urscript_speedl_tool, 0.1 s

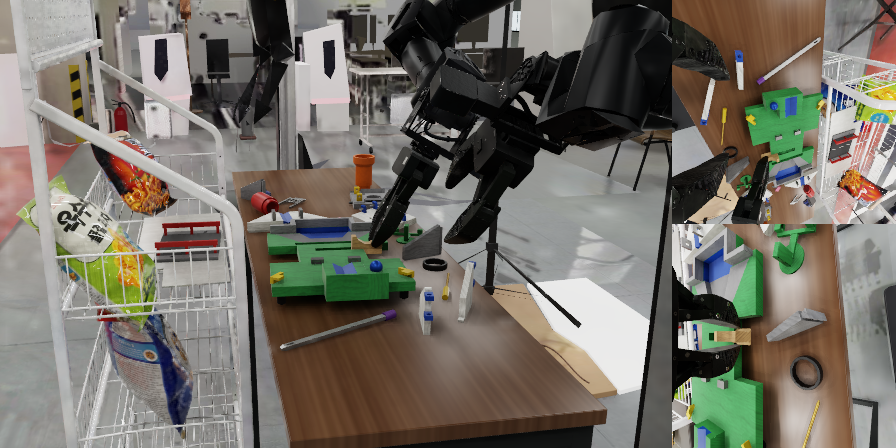R 68 382 1187, -48 87 -10, 11 -5 -99, 24. L 146 275 945, -42 77 49, 10 -49 86, 92. Camera 438, 0 29 96, 100 0 0

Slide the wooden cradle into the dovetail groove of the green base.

speedl(in_tool([0.062, -0.002, -0.034, 0.00, 0.00, 0.00]), a=5) # right
rq_move(187) # right
speedl(in_tool([0.000, 0.000, 0.000, 0.00, 0.00, 0.00]), a=5) # left
rq_move(0) # left
